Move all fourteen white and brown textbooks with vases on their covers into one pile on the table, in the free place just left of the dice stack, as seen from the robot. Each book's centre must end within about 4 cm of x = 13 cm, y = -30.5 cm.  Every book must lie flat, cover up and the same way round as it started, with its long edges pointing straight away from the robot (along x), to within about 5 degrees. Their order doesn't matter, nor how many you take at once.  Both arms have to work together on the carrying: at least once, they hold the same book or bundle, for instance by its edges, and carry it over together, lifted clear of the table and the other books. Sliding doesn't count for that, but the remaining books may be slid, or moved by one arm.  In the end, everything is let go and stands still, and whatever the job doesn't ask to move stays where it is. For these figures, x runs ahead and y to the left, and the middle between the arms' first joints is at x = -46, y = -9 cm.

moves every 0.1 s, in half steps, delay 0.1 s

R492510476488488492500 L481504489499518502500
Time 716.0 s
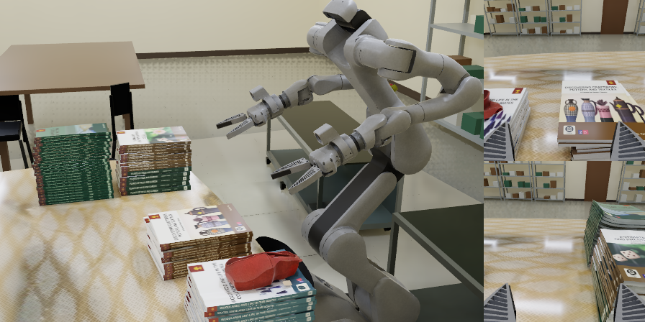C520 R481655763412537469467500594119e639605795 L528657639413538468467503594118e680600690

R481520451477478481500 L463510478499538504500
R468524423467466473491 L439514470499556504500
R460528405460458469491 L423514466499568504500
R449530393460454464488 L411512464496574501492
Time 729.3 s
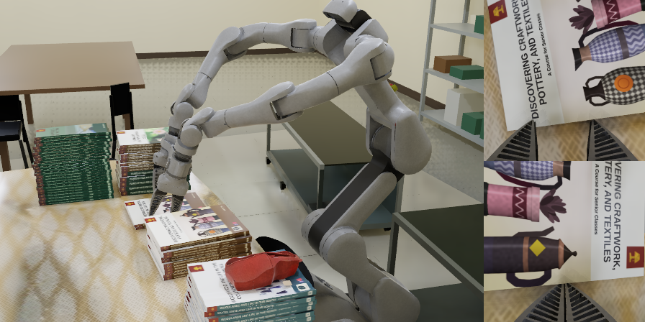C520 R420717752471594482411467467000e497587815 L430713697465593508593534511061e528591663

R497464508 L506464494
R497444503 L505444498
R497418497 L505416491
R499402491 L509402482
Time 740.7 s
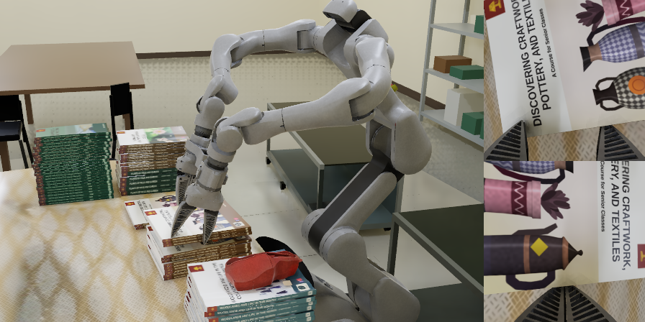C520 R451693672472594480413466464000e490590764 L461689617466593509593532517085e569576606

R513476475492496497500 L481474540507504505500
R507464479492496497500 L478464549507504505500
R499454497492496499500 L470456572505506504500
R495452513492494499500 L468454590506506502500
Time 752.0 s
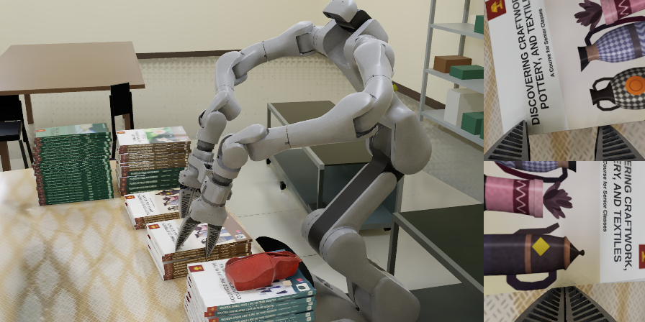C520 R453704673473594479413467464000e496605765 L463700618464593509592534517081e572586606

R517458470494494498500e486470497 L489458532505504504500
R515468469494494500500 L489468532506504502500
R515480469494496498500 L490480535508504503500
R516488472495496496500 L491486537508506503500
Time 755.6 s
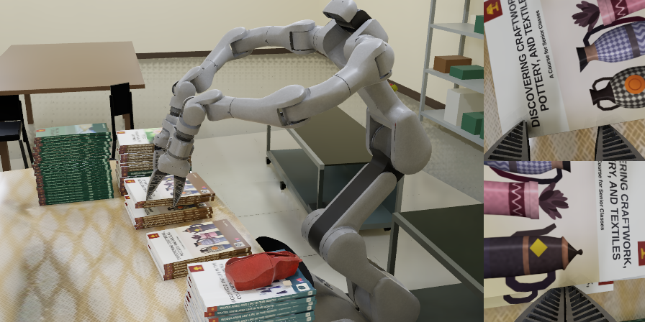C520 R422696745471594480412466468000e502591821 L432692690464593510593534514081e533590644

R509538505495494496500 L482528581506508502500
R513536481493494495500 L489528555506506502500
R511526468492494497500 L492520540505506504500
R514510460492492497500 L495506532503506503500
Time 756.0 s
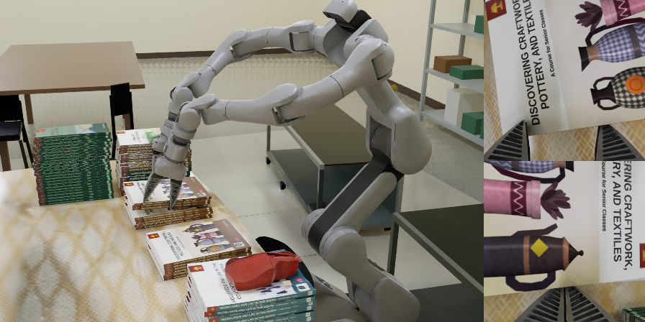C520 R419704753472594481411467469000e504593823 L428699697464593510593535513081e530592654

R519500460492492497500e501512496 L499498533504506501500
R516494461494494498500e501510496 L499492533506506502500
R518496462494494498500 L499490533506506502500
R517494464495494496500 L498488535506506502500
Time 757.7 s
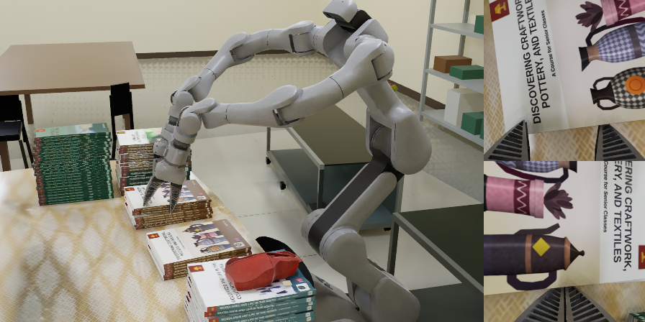C520 R420707753472594481411467468000e504595822 L428702697464593510593535513081e530593655

R495498513 L509500486
R497482509 L507486492501498498500
R501468503 L506470496
R503450486 L508452488
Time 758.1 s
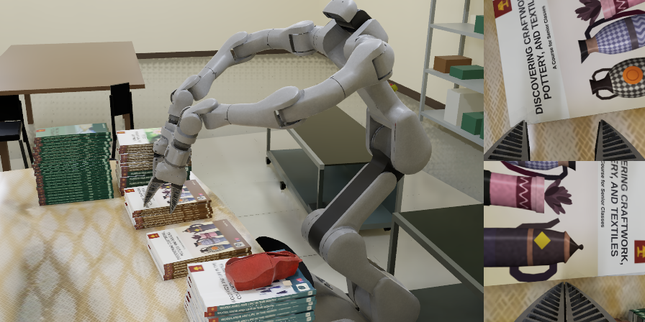C520 R420706754473594480411467468000e505595824 L429700695463593510593535512081e531593651

R504442476 L514444473
R512452449 L525458447
R519466430 L534474429500498500500
R534482404500498500500 L546490406500496500500
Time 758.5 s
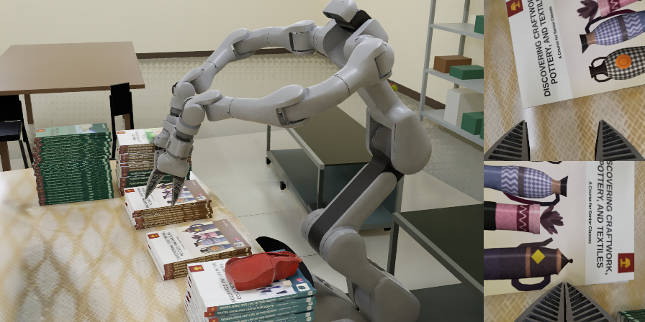C520 R423698748472594480411467468000e504593823 L432692688463592510593536512081e534590641

R540488387e473526446 L554496390499496502500
R546492376498496499500e470534434 L563504378500494500494
R561510382 L564504374500494500494
R558506379501496498500 L563504376499496502495e590504420
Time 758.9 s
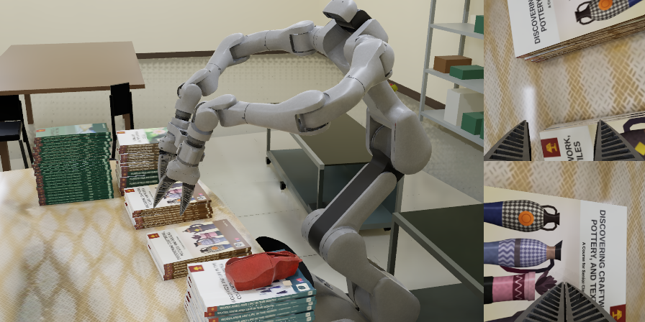C520 R430695727472594480412466467000e498596812 L442690666461592508592537514077e547589624

R556500373 L565504379e593502429
R556502373501496498500 L568512376500496500500
R555504375 L566512375
R552508378e501538396 L563518384
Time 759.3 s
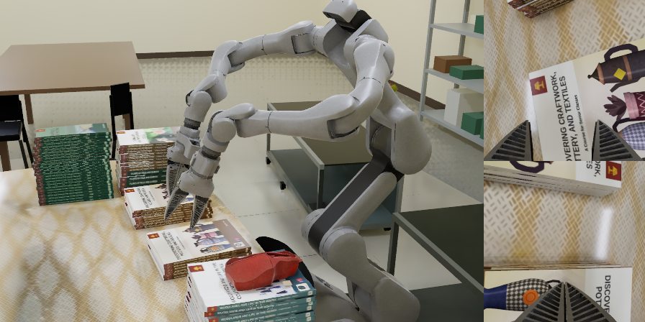C520 R440696703472594480413467464000e494601795 L453691641459591506591539516074e564589611

R551514387e510540402 L557520393
R549524409 L548520409
R538516422 L538516422
R523508442 L528512446e532504492
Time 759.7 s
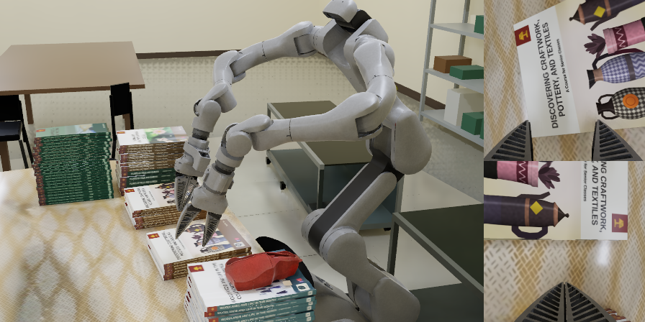C520 R449699683473594480413467464000e495607777 L463694621460591506591539516074e576586605

R517504457 L520508462e523506495
R508500477 L521516484
R501496490 L510508495
R497496497 L504502501
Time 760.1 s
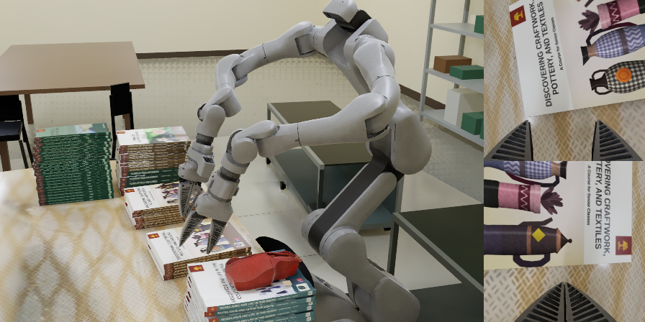C520 R452701677473594480413467463000e496609770 L466695615459591507591539516074e579586604

R497496497 L504500501
L504500501
L504500501
L503500503
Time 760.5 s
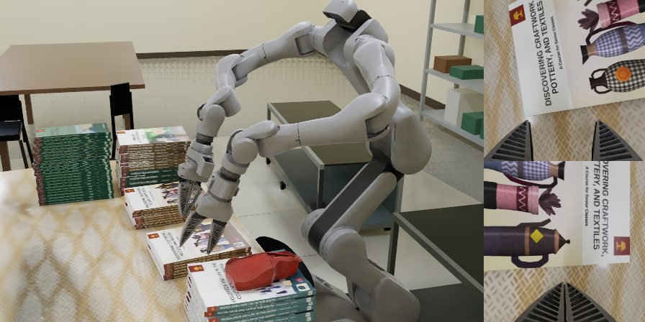C520 R452700676473594480413467464000e497609769 L466695615460591506591539516074e580586604

hold
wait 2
R501512498 L499510504
R499524496 L496520505
R502538494 L495538502499498502500
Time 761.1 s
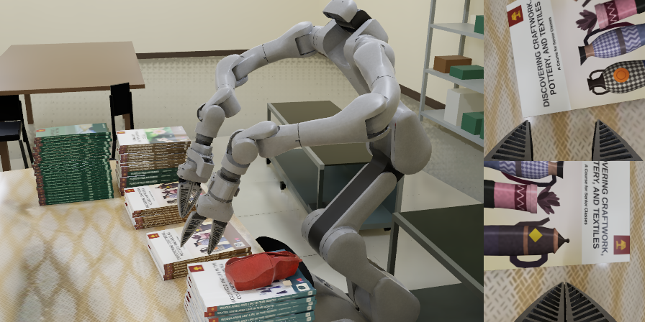C520 R451701676473594480412467465000e497609769 L466696615460591507591539516074e579587604

R504548495 L497548501
R506544496 L501544498
R508536496 L498532499
R508526494 L497524503
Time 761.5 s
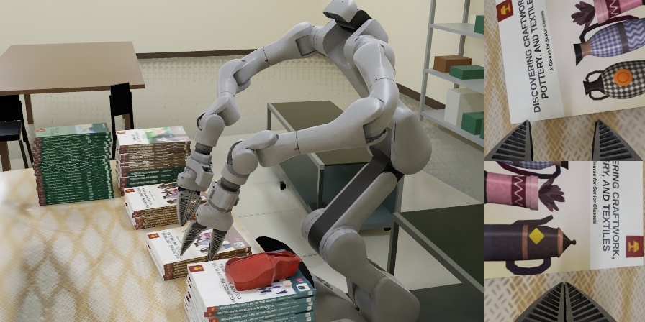C520 R451708676473594480412467465000e499613768 L466703616459591507590539517074e578590605

R509522493 L496520505
R507514492 L495514502
R506510494 L496508501
R506506496 L497506497
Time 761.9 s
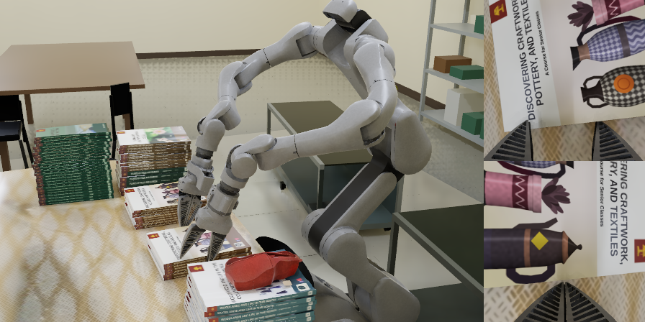C520 R451711674473594480412467465000e501614766 L465707618459591507590539517074e576592606

R505506498 L498504495
R503504499 L498504493
R503504499 L500504494
R504504499 L500502494
R504504499 L499502496
L499502496
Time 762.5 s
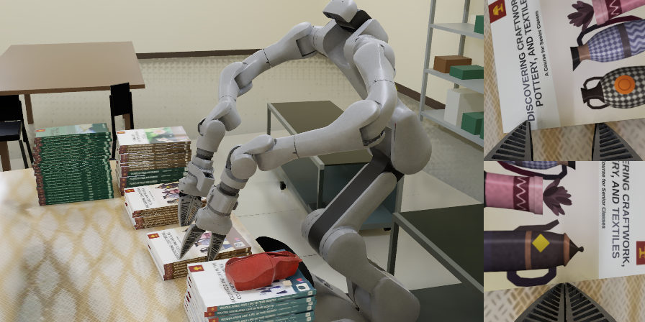C520 R452712674473594480412467465000e501615766 L465707618459591507590539517074e576592606

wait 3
R501500498 L498500499
R501502496 L495500502
R502502494 L495500502
R502502494500498500500 L494500504
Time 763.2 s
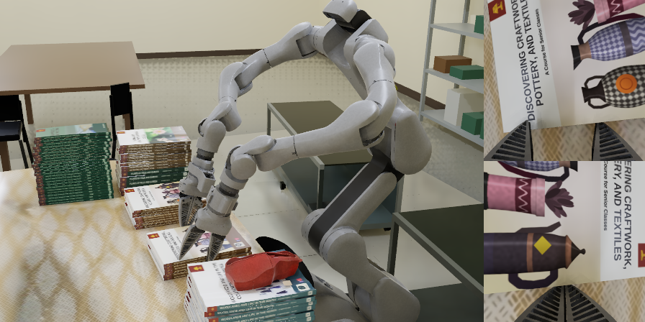C520 R452712673473594480413467464000e501615765 L465708618459591506590539517074e576592607

R503500492 L494498506
R503498491 L495496509
R505494487498498499500 L493494514502502501500
R507492481 L491492520
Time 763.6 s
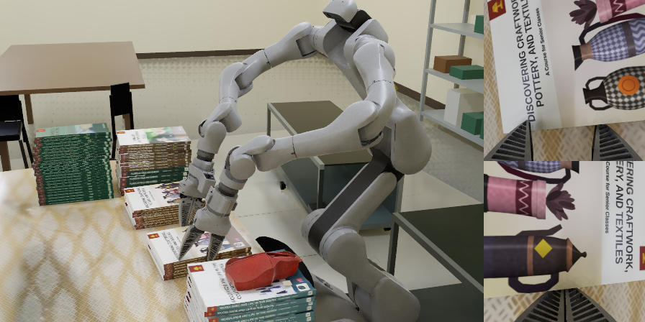C520 R452713673473594480413467464000e502615765 L464708618459591506590539517074e575593607

R510492478496496499500 L489490526504504501500
R512490472494494498500 L487488529506506502500
R513484471494494500500 L487484531506506502500
R513478469494494500500 L485478535505506504500
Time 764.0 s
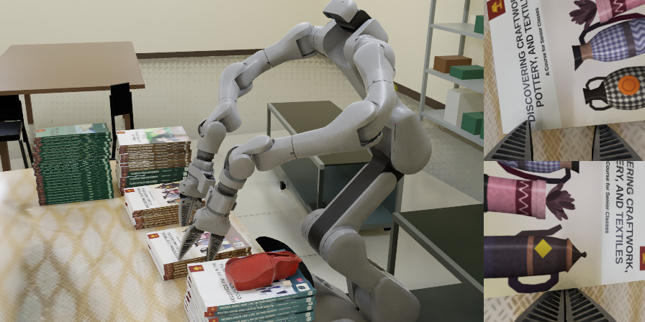C520 R452713673473594480413467464000e502615765 L464708618460591505591539517074e575593607

R513470469494494498500 L485468535505506504500
R513462469494494498500 L485460535505506504500
R515458469494496498500 L483456534505506504500
R516460472494496498500 L485456535505506504500
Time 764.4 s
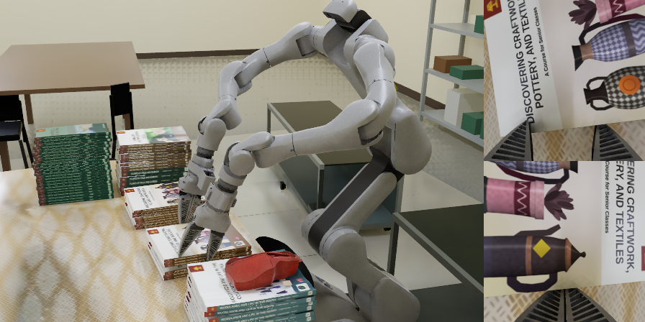C520 R452710672472594479413466463000e500613765 L464705618460592505591539517074e576591606

R516470472495496496500 L485466535507506505500
R516480472495496496500 L487478536508506503500
R518486473495496496500 L487484536508504503500
R518486473494496498500 L487486536508504503500
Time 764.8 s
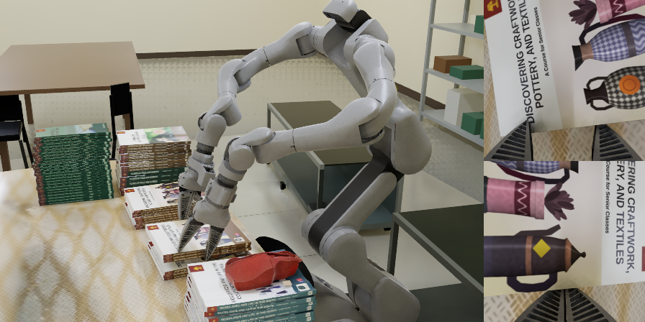C520 R452707672472594479413466463000e499612765 L464702618460591505591539516074e576590606

R516486472494496498500 L487486536508504503500
R516486472495496496500 L487486536506504502500
R516488472495496496500 L487486536506504502500
R517488470495494496500 L487486536508506503500
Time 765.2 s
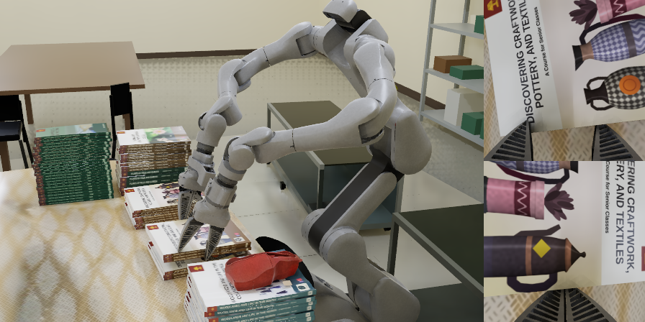C520 R452707673472594480413466463000e499612766 L464702618460591505591539517074e576590606

R519488471495494496500 L488486534508506503500
R519488471494494498500 L488486534505506504500
R519488471494494498500 L490486535505504504500
R519488471494496498500 L487486536506504502500
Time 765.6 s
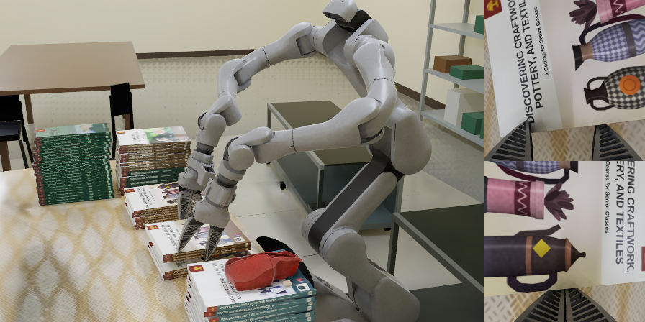C520 R452706672472594479413466463000e499612765 L464702618460591505591539517074e576590606

R518488473495496496500 L487488536508506503500
R518490473495496496500 L487488536508506503500
R512476479494494498500 L481474546507506505500
R505462487494494498500 L473460556507506505500
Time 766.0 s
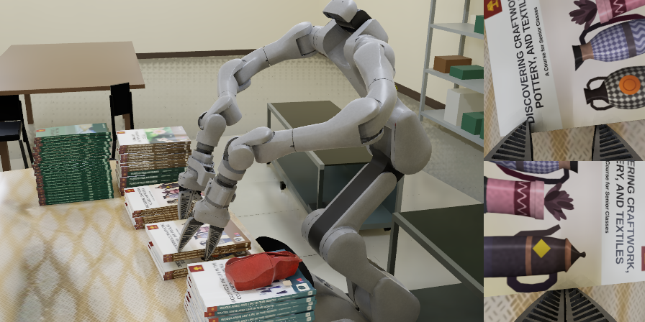C520 R452707673472594480413466463000e499612766 L464702618460592505591539517074e576590606

R495446507494496498500 L463442580507506505500
R491440524494496498500 L457434597506508506500
R484436543494496498500 L450428616506510506500
R482436555494496498500 L449428626505510504500
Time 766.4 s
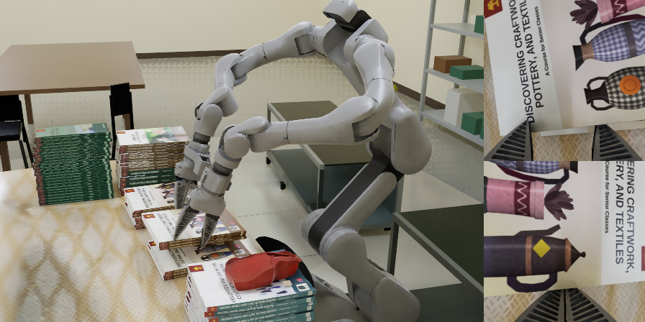C520 R448700679472594479414466463000e496608772 L460696624459591505590539517074e574589606

R479448565494496498500 L445440635505510504500
R479462569495496496500 L448454639505510504500
R479476569495496496500 L450468639505510504500
R479486569495496496500 L451476642506510502500
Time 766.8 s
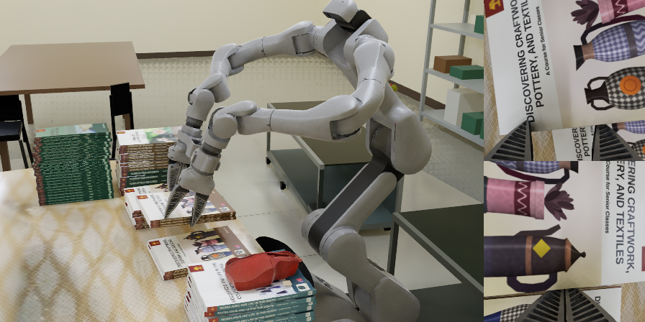C520 R440692699471594480413466465000e493602792 L451687645459591506590540516074e562590612

R479490569495494496500 L451482642506508502500
R478488567494494498500 L450482639506508502500
R478488567494494498500 L452482640504510501500
R481488565494494498500e530496566 L453482638503510503500
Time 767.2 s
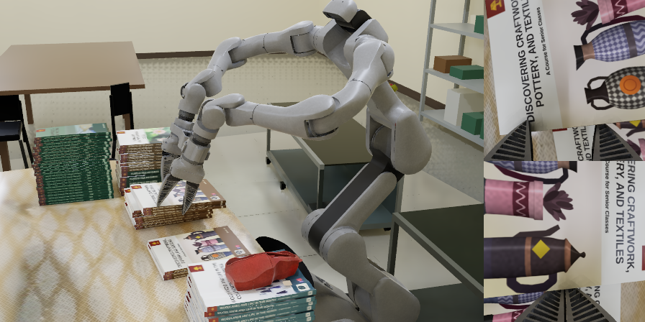C520 R433692717471594481412466466000e496598806 L444687663459591506591539516074e550592621

R479488565494494498500e532498560 L455482639505510504500
R481496565495494496500 L455484639506510502500
R485500560495494496500 L458486634504510501500
R485496554495494496500 L459484628504508501500
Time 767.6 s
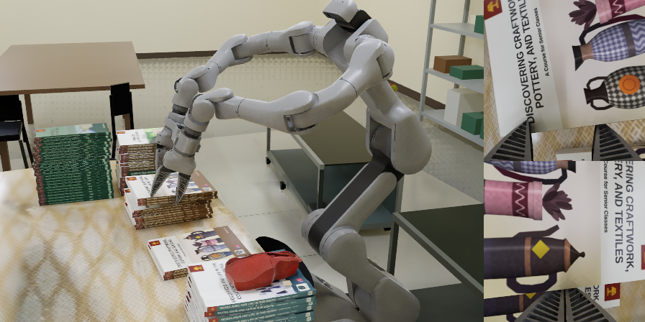C520 R425692740471594481412466467000e503597819 L435687685460592507591539514074e538592637

R495510532493494495500 L471500604506508502500
R502524513493494495500 L479514584506508502500
R510530489495492496500 L490522558504508501500
R513528475494494498500 L493520542503506503500
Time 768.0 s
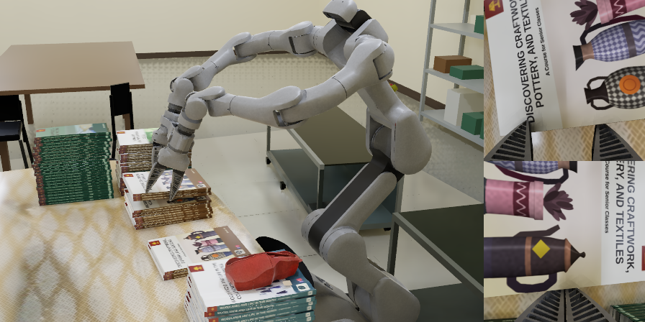C520 R420695752472594481411467467000e506596824 L430690697460592507591539513074e532593649

R513512464494494498500 L494508534505506504500
R515502463494494498500 L497498533506506502500
R515496463494492498500 L497490533504506501500
R515494463494492498500 L497488533504506501500
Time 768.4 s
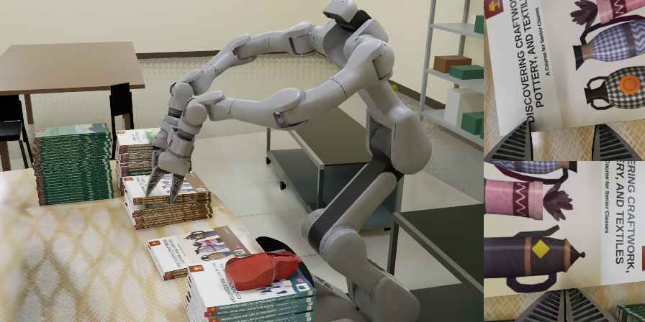C520 R420699753471594481411467468000e507598824 L430694697460591507591539513074e532594651

R515494463494494498500 L497486533506506502500
R517494464494494498500 L497486531506506502500
R517494464494494498500 L497486533506506502500
R517494466495494496500 L498486535506508502500
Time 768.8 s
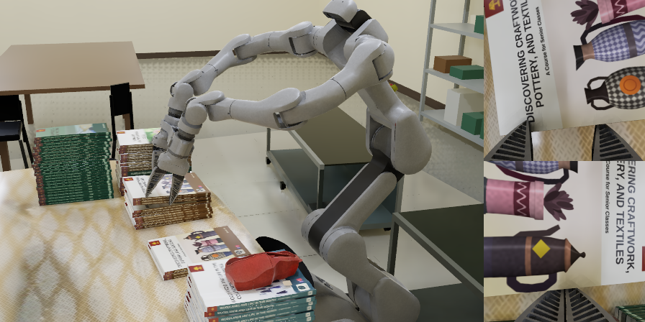C520 R420699752471594481412466467000e507598824 L429694697460591507591539513074e532594651

R515494465495494496500 L498486535506508502500
R515494465494494498500 L498486535506506502500
R515492465494494498500 L498486535504506501500
R515492465494494498500 L498486535504506501500
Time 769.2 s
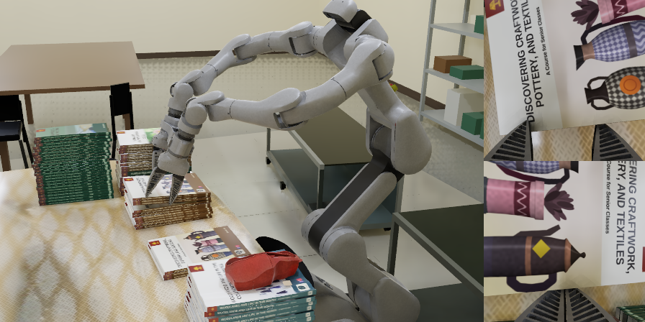C520 R420699752472594481412467467000e506598824 L429694697460591507591539513074e532594651

R515492465494494498500 L498486535506506502500
R515492465494494498500 L498486535506508502500
R511500474494496498500 L499494527504506501500
R509506482 L501502522504506501500
R506506494499498497500 L502502513502504501500
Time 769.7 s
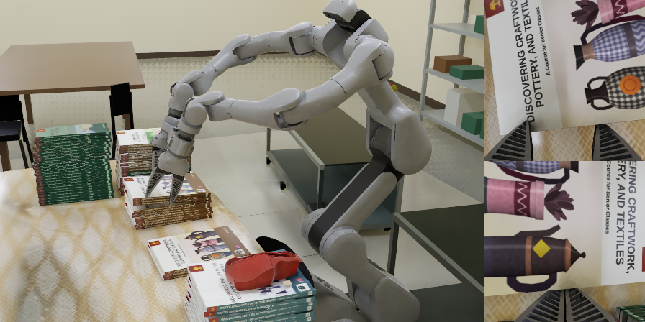C520 R420699752471594481412466467000e507598824 L430694697460591507591539513074e532594650

R503504503501502498500 L504502501503502499500
R499500508 L504498495
R495496515 L506496489
R496478511 L506480494
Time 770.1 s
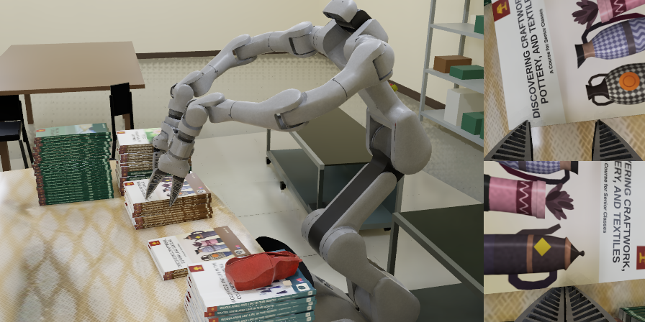C520 R420701753472594481412467467000e507598824 L430695696460591507591539512074e532595649

R499460502 L507464498501500498500
R502446482 L510448484
R504440470 L515442469499498502500
R516456442 L526458439499498502495
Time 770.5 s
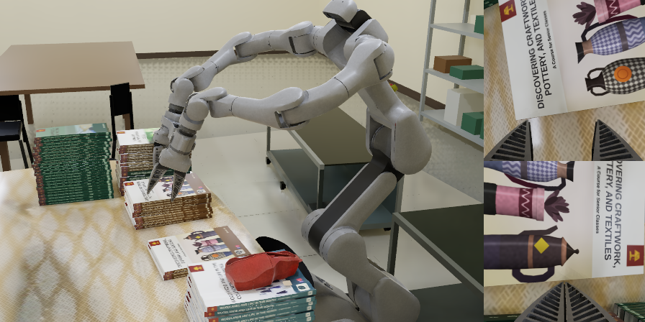C520 R421694752473594481411468467000e506596825 L432688693460591507591539512074e534592644

R526472422499498502500 L535474419499498502495
R539486397 L547488393497496503495
R544490384500498500500e468532435 L556498380495496502500
R546492372e467538420 L561502371495496502500
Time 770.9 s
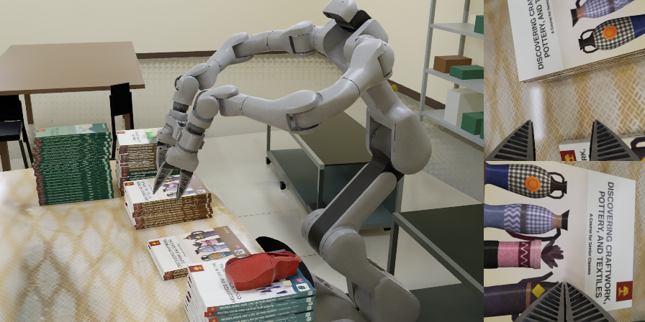C520 R427689736471594481412466466000e502597818 L439684677458591505590541513067e543591629

R560506375503498497500 L562502369497496503500
R558502374503496499500 L561502371497496503495
R552496372 L565504372496496501495e591480435
R547510375502498501500 L563520376
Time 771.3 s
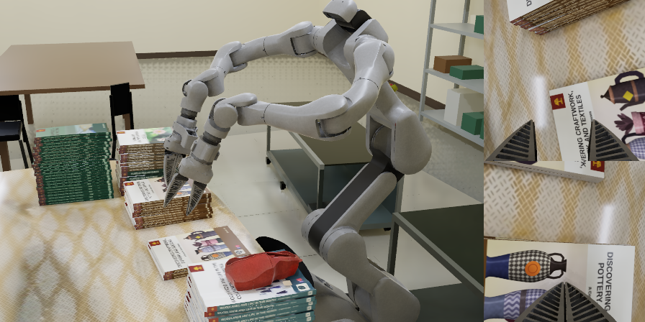C520 R436690715472594482413467464000e497602803 L449683654456590501589544514064e557590615

R546524376 L559530377497498501500
R544546388e516548397 L556554391
R543564403e529556408 L553570406
R543566422 L543566422
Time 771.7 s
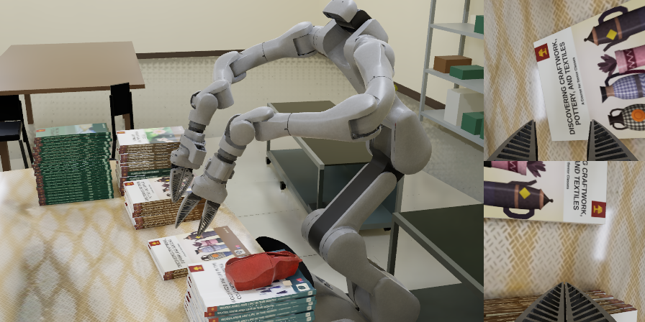C520 R445696689471594482413466463000e496609780 L461691629454589499588545513062e575587606

R532552433 L536554436
R524536451 L526538456
R520526462 L520530469
R509512480 L511516487e511510500
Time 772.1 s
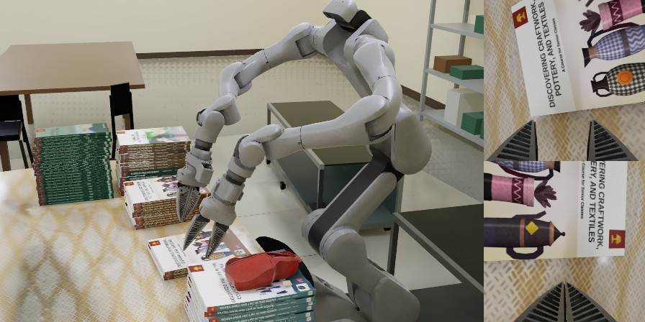C520 R450705679472594483413467463000e501615769 L466700617455589498588545514062e581588604

R503504492 L507506498e506510500
L505506504
L502504505
hold
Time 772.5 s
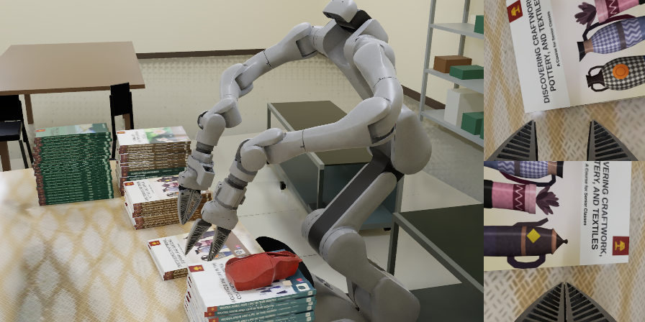C520 R451707676472594483413468463000e502616767 L468702615455589499588545514062e582589604

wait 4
R503510497 L501510503
R506522496 L501520504
R507536498 L501536504
R505546498500498500500 L501548504
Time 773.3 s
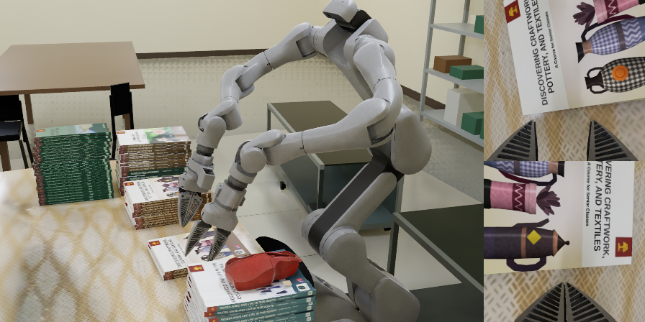C520 R451710676472594482413467463000e503618766 L468704616455589499588545514062e581591605

R505540498 L502542505
R507530498 L500530506
R506520496 L497522509
R505518493 L496518511
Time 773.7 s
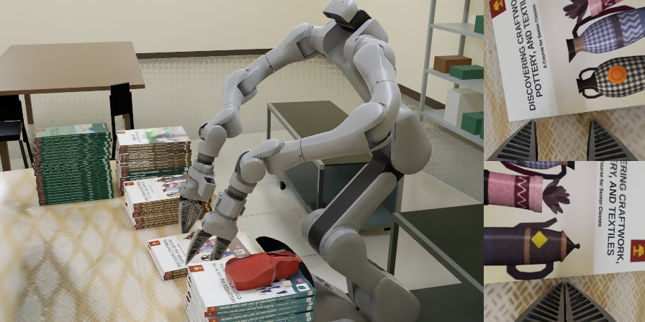C520 R452716675472594482413467463000e506621765 L468711617455589499588544514062e580594606

R505512493 L497512509
R504508495 L498508506
R503502497 L500504500
hold
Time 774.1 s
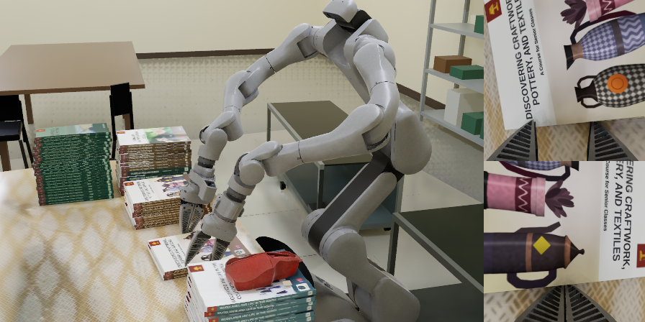C520 R453718674472594482413467462000e507622763 L467713619455589500589544514062e578595607

hold
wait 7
R500502500 L497500501
R501504498 L497500503
R501504496 L494500506
